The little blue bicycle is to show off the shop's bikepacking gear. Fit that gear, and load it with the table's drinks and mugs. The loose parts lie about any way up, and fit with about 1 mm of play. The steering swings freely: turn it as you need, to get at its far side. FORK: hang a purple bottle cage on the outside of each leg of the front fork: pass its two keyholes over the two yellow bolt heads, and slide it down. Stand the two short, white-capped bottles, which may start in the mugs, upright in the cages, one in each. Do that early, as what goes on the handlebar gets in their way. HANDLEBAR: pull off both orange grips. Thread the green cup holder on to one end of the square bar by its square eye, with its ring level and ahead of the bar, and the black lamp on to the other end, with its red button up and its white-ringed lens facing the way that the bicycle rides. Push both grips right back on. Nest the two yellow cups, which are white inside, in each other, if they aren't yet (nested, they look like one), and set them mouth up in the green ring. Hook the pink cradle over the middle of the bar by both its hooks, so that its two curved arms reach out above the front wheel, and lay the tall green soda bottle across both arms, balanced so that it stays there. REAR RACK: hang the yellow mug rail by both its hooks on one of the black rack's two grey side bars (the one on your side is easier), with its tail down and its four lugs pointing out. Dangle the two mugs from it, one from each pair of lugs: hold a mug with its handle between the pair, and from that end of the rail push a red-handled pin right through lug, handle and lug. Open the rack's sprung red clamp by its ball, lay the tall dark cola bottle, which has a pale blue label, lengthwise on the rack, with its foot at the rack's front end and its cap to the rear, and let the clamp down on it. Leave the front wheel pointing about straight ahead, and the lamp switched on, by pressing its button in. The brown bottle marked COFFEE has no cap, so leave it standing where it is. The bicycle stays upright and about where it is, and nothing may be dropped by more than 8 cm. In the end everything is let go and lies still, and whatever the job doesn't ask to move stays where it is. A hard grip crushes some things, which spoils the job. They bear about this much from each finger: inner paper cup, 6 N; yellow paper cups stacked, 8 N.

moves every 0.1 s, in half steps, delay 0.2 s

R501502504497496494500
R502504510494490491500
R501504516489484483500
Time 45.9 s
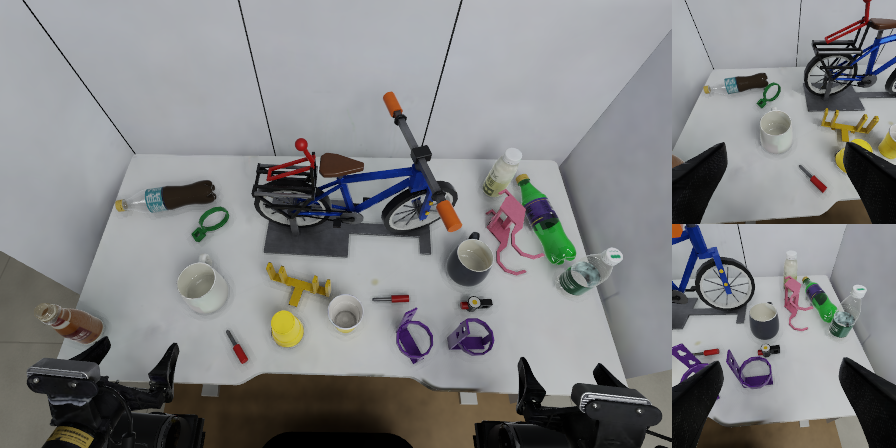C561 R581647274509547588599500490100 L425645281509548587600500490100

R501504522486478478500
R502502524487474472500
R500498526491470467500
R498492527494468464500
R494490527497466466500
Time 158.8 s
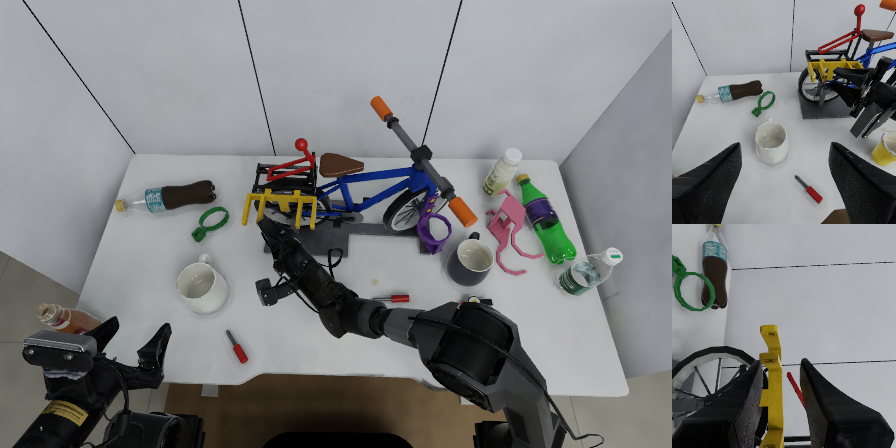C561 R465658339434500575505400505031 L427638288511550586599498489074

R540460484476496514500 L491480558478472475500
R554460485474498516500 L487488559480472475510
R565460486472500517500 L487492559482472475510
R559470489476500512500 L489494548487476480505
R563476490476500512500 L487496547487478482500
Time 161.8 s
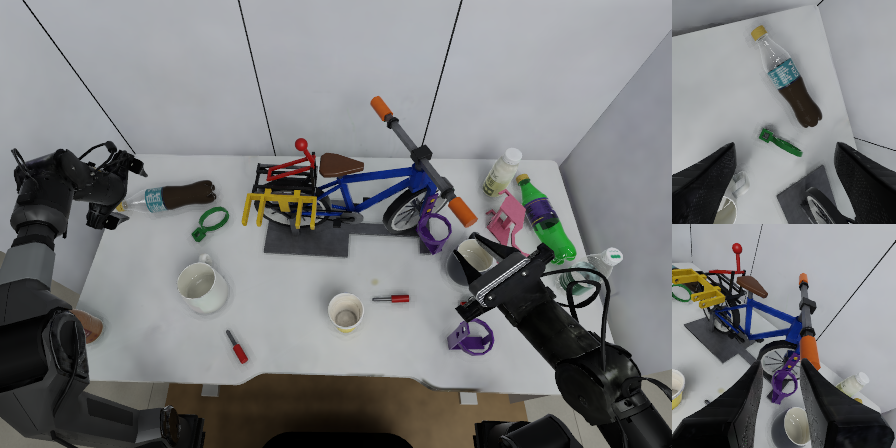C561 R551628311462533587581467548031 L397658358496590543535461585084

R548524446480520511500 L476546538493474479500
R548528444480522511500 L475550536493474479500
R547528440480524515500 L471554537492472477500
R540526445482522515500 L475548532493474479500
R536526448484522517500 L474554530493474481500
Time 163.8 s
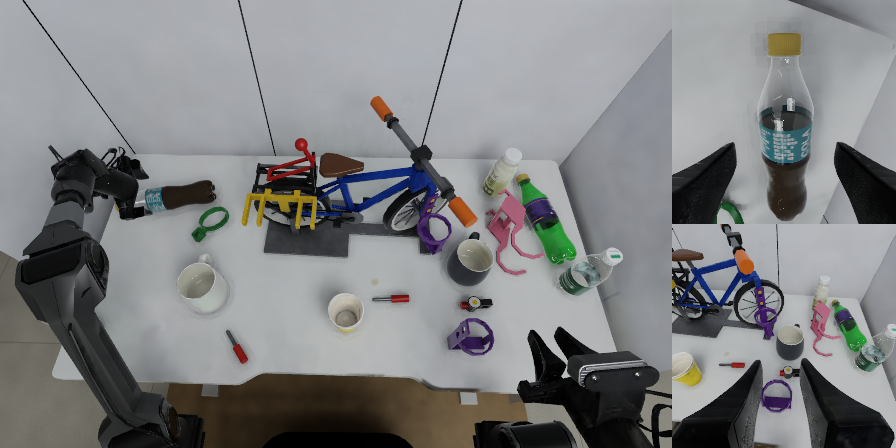C561 R574637282492543590600502508031 L383693379505594535485466593084

R504510497 L503502504
R502510498 L503498504
R502510500 L505496503
R502508500 L504496501
R502508500 L504496501
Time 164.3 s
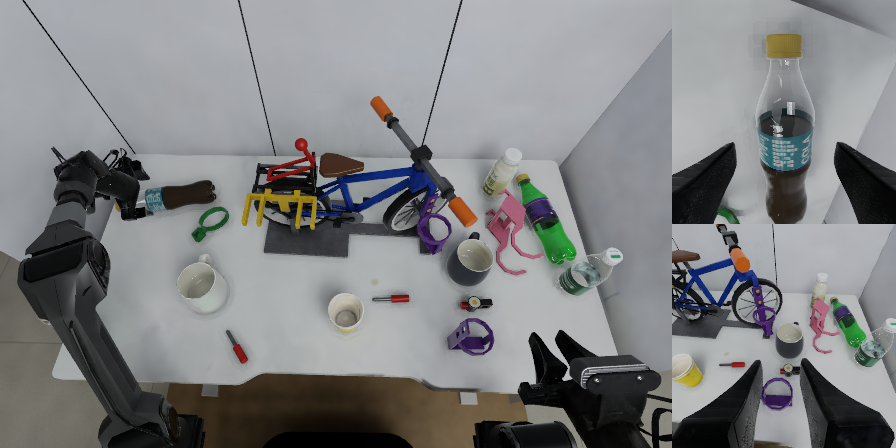C561 R574638282493543590600504506031 L382695380505594535485466593084

R502504500 L502498502
hold
hold
hold
hold
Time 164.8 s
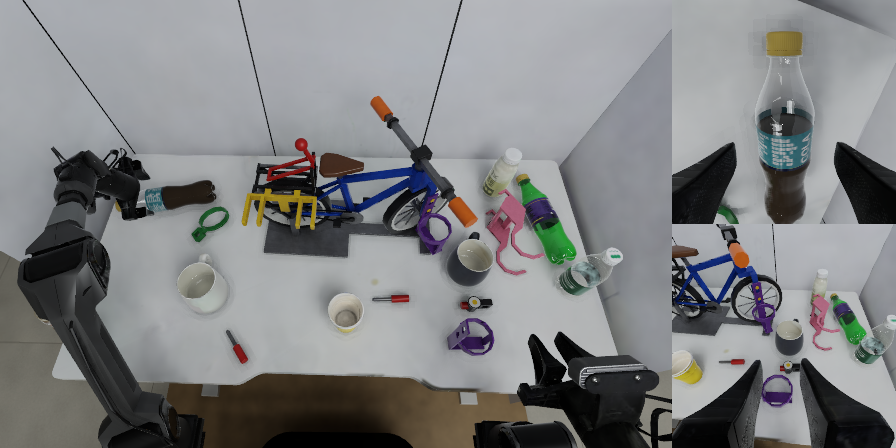C561 R574639281493545589600504506031 L383695380506593535484466593084

L501512506
L504526512
L504538514
L506540513
L506534513
L506520509
L506516509
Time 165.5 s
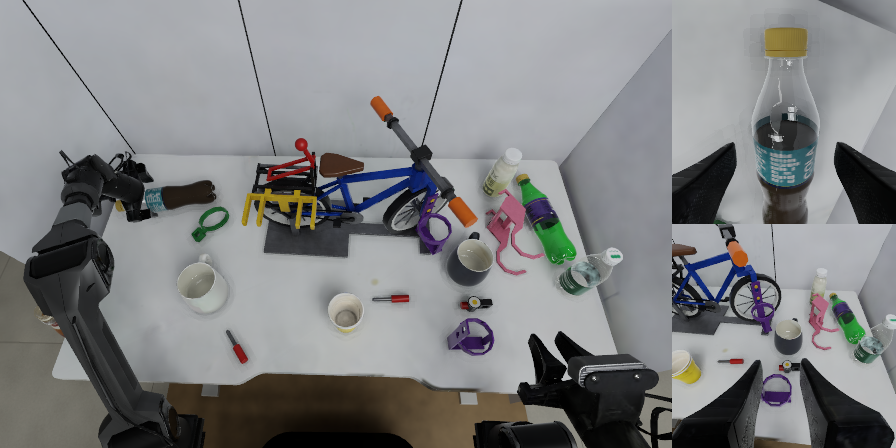C561 R574639282493545589600504506031 L383701382506593535484466593084

L505516507
L506518509500500498500
L507520509
L507520507
L507516505
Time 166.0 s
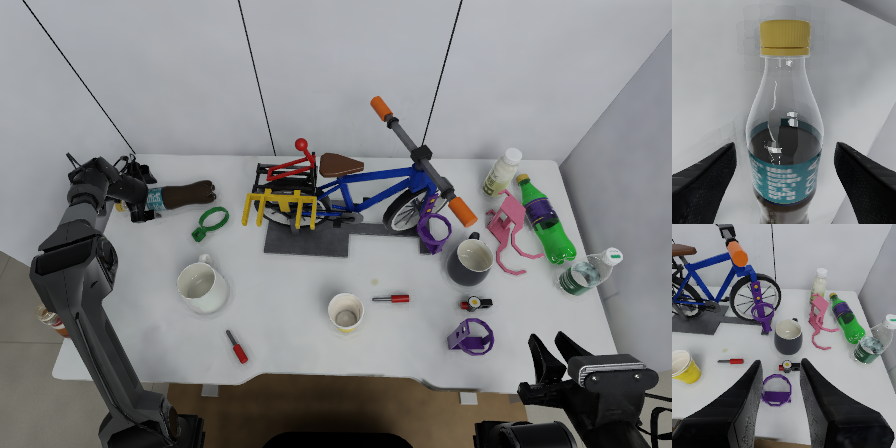C561 R574639282493545589600504506031 L383704384506593535483466593084

L505510503
L505504503
L505502503
L504502501
L504504501
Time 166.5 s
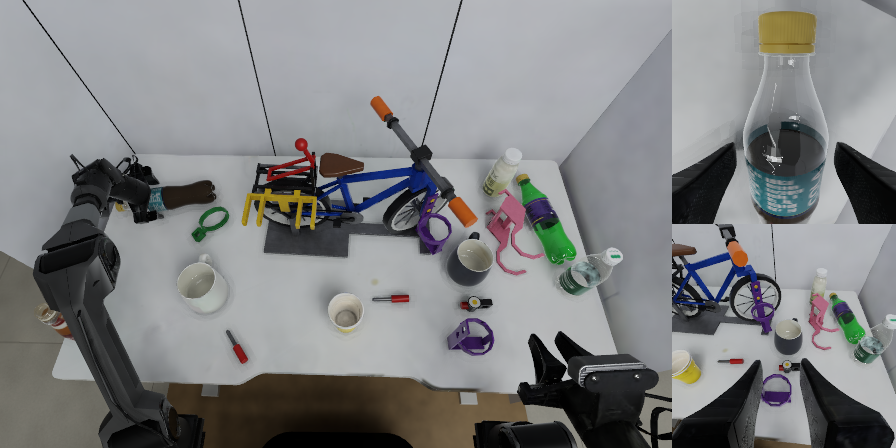C561 R574639282493545589600504506031 L383705384506593535483466592084

L504504499
L502504500500502500463
L502502500500500500463
L500502500500500500477
L500502498500500500490
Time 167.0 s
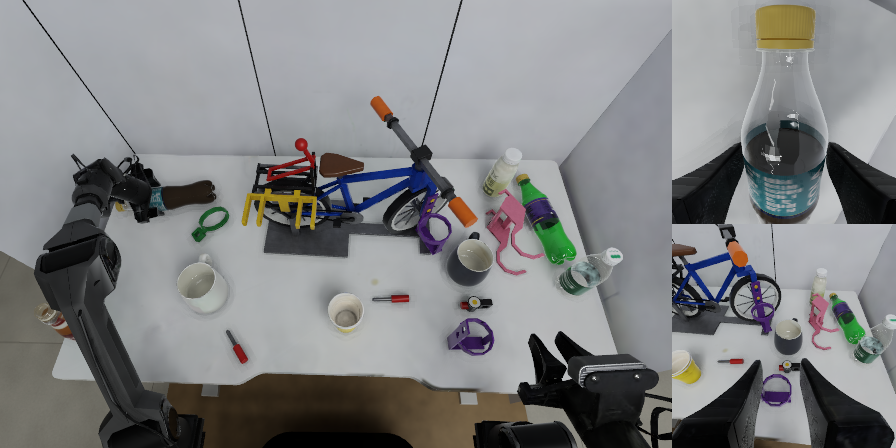C561 R574639282493545589600504506031 L384705385506593535483466593057

L500500498500500500492
L500500500500500500493
L500500500500500500493
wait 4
R493490509498496500500 L500476500
R489480520498492498500 L498452500
R475466536496484501500 L504428497
R463456548498478500500 L506404499502500502490
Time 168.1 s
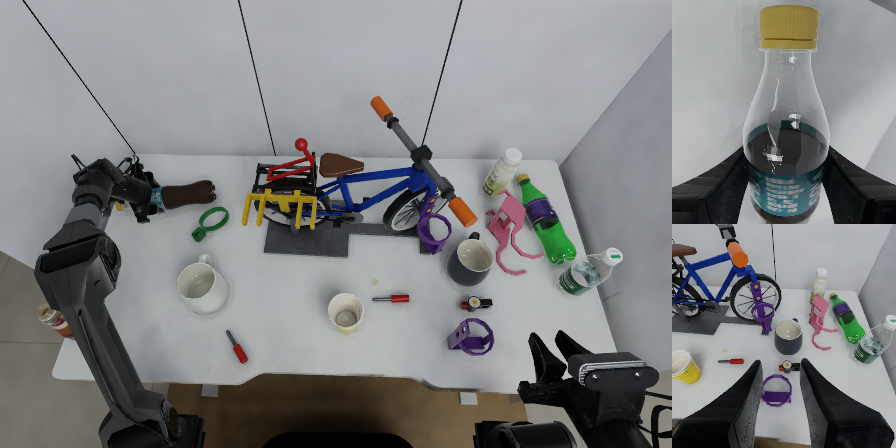C561 R574638283492547588600504507031 L384705384506593535483467593055

R452450554501476504511 L518394499507502503490
R446450557501476506511 L527388502511502504490
R443456551501476506505 L531392503513502504490
R437460550499474506500 L538398498512502502490
R435462549499474506500 L540402496514502502490
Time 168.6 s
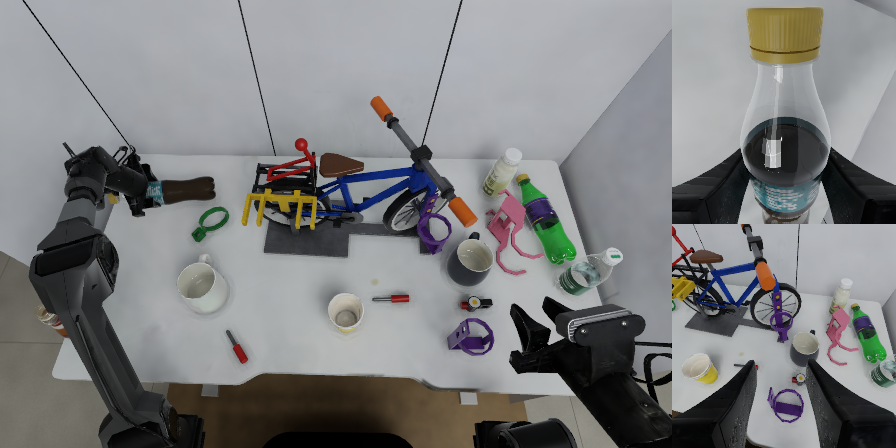C561 R565629293478550584597505522042 L388693383507594534485467593054

R433462549499474506500 L540406494514500502490
R431464549499476506500 L540404494516500501490
R427468548501476504500 L540402496520500501490
R428470546501476504500 L538402496522502501490
R429474548500478502500 L538400498524502500490
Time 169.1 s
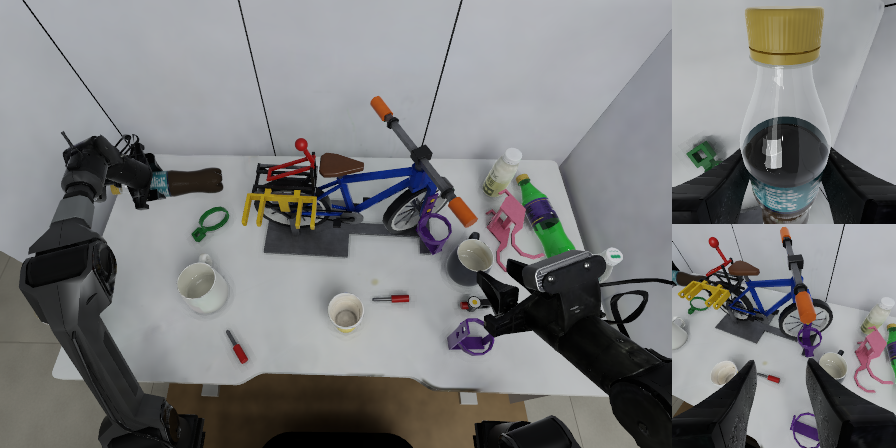C561 R552623304463552577592508539042 L397681380508593537488464592054

R429478550500480498500 L540400498526502500490
R427480548500480498500 L542400497526504500490
R429482548501480496500 L544402497526506500490
R431486549501480496500 L546402497528508500490
R431486549503480493500 L546404497529508502490
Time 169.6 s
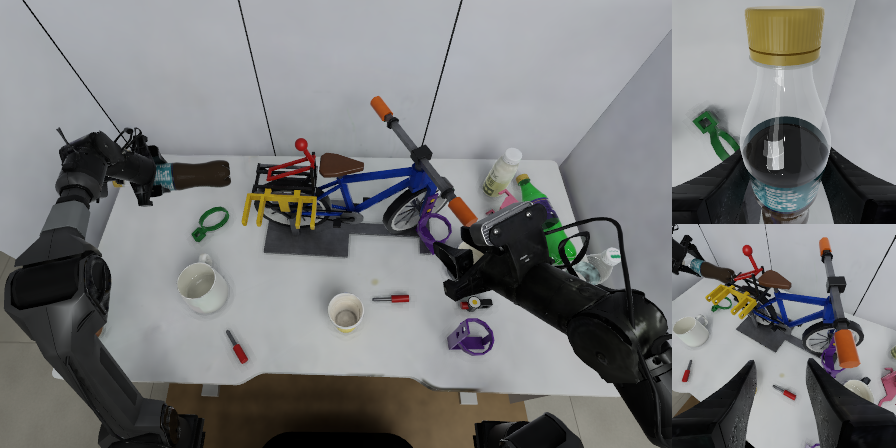C561 R538620314453555569585508551042 L405670376509589545491456589054

R431490551505482493500 L548404497529510502490
R429494554505482493500 L548404498531512501490
R433490553507482493500 L548406497531512501490
R436492557509482491500 L544414497529512502490
R436494559510484488500 L541420493527510504490
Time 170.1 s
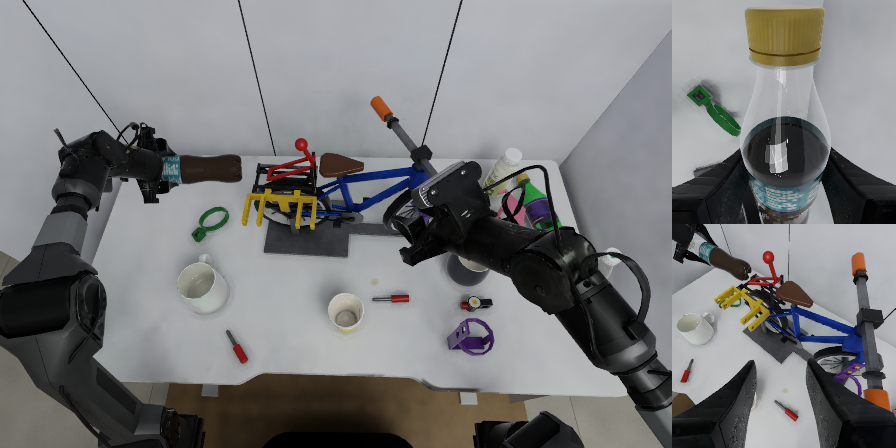C561 R523620326449559563579501562042 L414659373512584553500447585054

R438496558510484488500 L538426494525508502490
R443496562514486488500 L524436498522504501490
R447498565516486485500 L511446506518502499490
R449498563518486485500 L504452510516498499490
R449500565520486485500 L502454510516498499490
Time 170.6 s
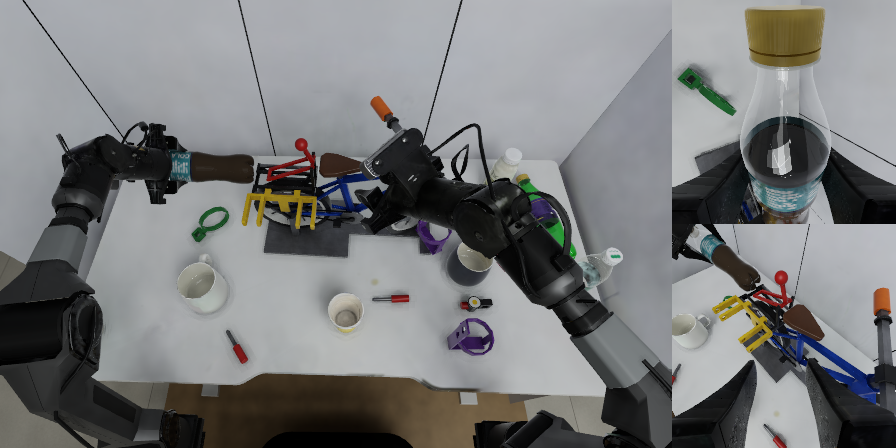C561 R511621339448561560571491570042 L421654371515581557507442581054

R448500567522486484500 L502454510516498498490
R451498564522488484500 L500452510516498498490
R452500558522488484500 L500458510514498498490
R457500547520488487500 L497470509510498498490
R461500536517490489500 L497482507
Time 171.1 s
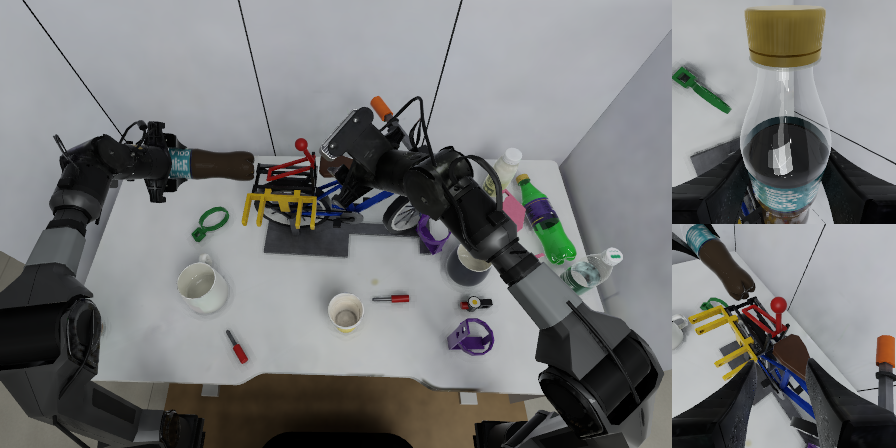C561 R500624353450560563562475574042 L421650371515578561507438578054

R468496529515492494500 L498492502
R478492518512494496500
R482490513510496498500
R481492509508496499500
R481492507508496501500
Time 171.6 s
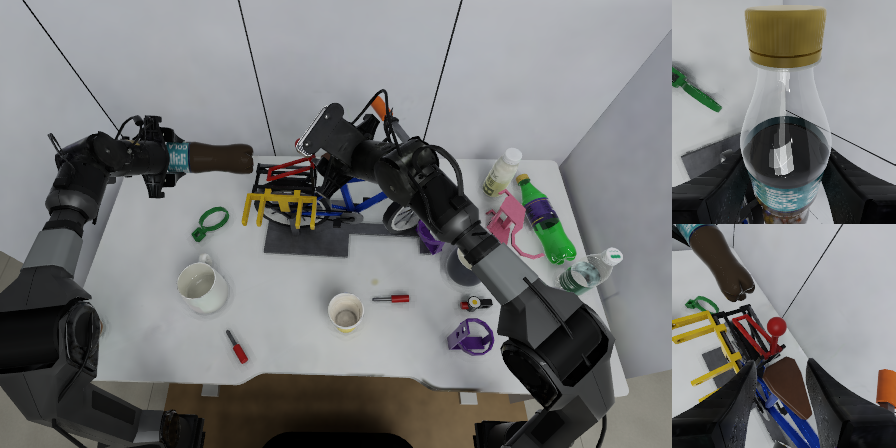C561 R494627359451559564557466575042 L421648372515576563506436577054

R481492507508494501500
R483492507508494501500
R483492507508496499500
R481492505506496501500
R486488502504496501500
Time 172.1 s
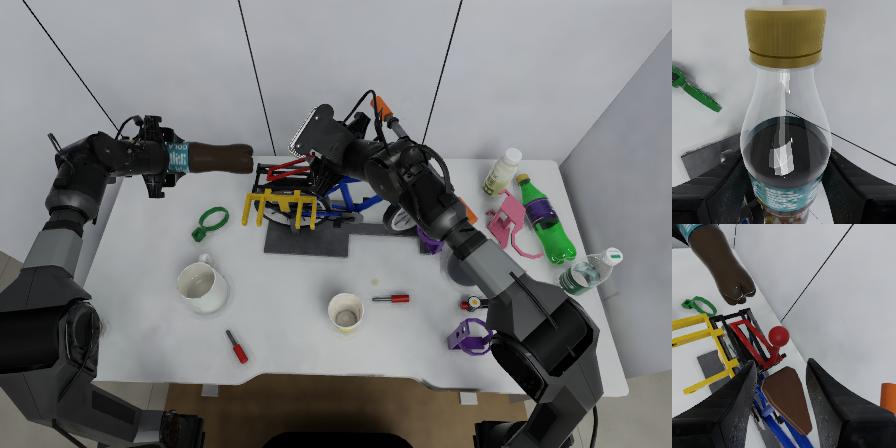C561 R491628361450558564554463575042 L421648372515576563506436577054

R494488501
R498486498
R497488496
R500488498
R499490496
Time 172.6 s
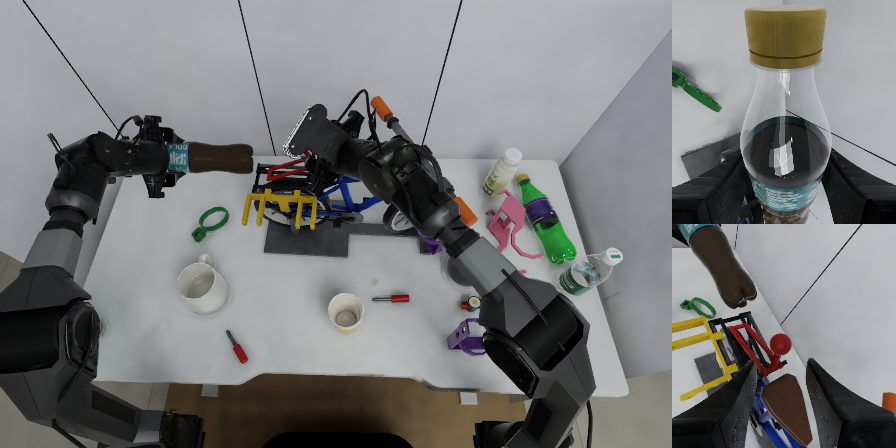C561 R489628362450558565553461576042 L421648372515576563506436577054

R500490498
R500492498
R500492498
R500494498
R500494498
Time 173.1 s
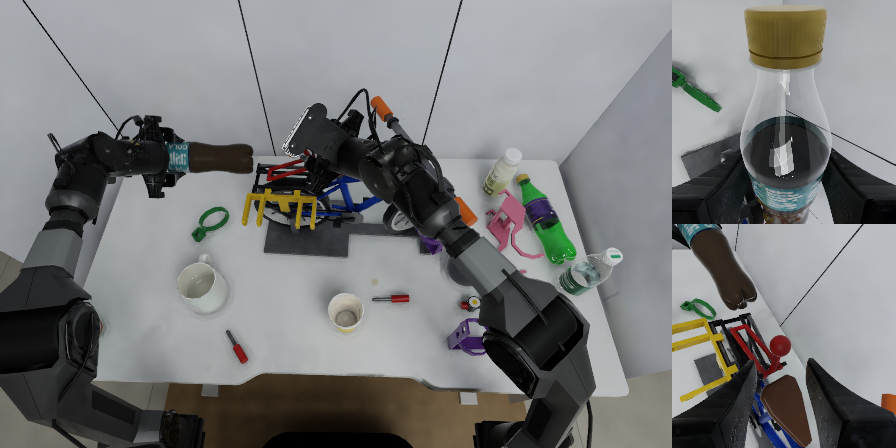C561 R489628362449557564553461576042 L421648372515576563506436577054

R502496498
R502494498
R500496498
R500498500
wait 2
R493506509
R485514521
R480522525
R478532528
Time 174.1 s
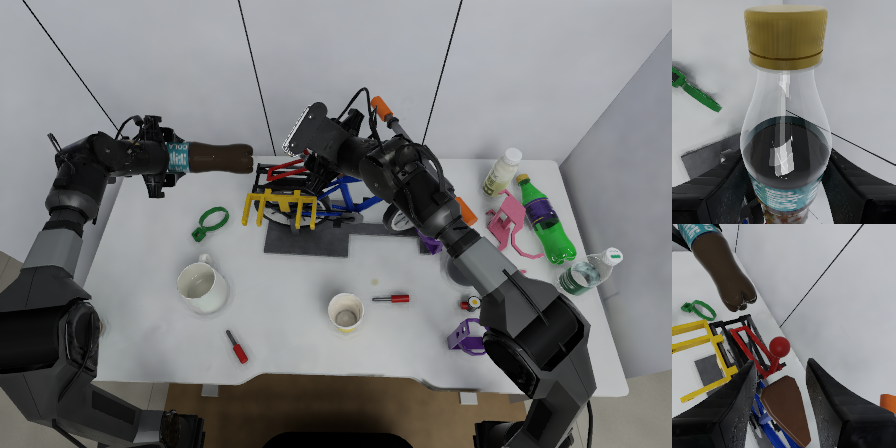C561 R488626363449556565553461575042 L421648372515576563506436577054

R480534525
R485526519
R488524514
R488522514
R486524516
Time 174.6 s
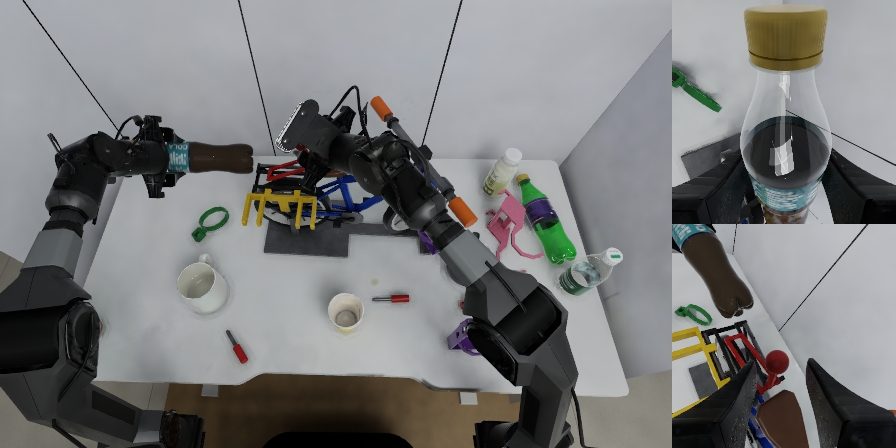C561 R486629366449556565553461575042 L421648372515576563506436577054

R486524516
R486526516
R490522512
R493520507
R497518505
